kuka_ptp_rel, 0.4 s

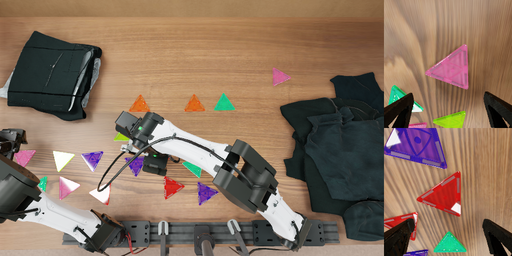R joints 59 129 103 -66 0 -18, 223 115 46, -2 -3 -100, 97 -24 -1, 85. L joints 52 118 86 -60 0 -34, 228 550 49, -1 -2 -100, 100 -5 -1, 85. Camera 26 28 899, 32 0 -95, -1 -100 0

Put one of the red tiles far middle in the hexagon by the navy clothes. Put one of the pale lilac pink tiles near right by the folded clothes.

R: PTP_REL {A1 1.09, A2 1.07, A3 -0.05, A4 0.54, A5 0.05, A6 -2.75}
R: GRIP(85.4)
L: PTP_REL {A1 1.04, A2 1.81, A3 0.87, A4 0.68, A5 -0.11, A6 -3.44}
L: GRIP(85.4)
